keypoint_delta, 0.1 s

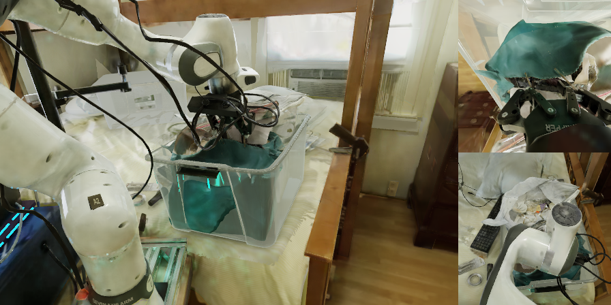R -5 354 768, 11 98 18, -90 2 43, 56. Camera 657, -3 46 89, 100 6 0

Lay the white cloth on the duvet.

R495479498501499499501500500
